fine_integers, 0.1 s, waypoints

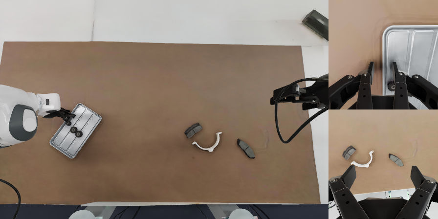R 548 -352 337, -8 0 -100, -15 -99 1, 88. L 545 458 14, -5 -9 -99, -53 -84 10, 36. Camera 472 11 764, 13 -2 -99, 1 -100 2
54804,-35190,33705,31283,-2406,-1256,8820,54506,45826,1443,29208,-8461,-349,3616

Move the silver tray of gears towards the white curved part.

54805,-35190,33706,31283,-2406,-1256,8820,54553,45622,1739,29288,-8335,-513,3549
